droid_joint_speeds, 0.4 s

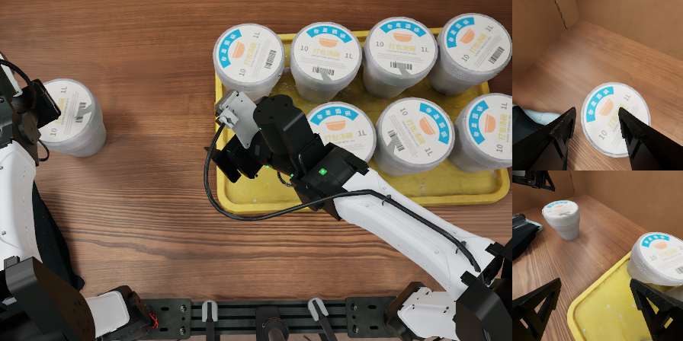R joints 43 87 58 -7 -7 -6, 312 67 199, 51 65 -57, 79 -62 0, 93. L joints 22 85 64 -27 -6 -5, 369 429 198, 58 37 -73, 52 -85 -2, 60. Camera 19 16 897, 30 1 -95, -1 -100 -1

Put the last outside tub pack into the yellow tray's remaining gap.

[0.08, 0.37, 0.34, 0.02, -0.12, -0.07, 0.00, 0.45, 0.12, 0.28, -0.43, 0.72, 0.86, 0.21]
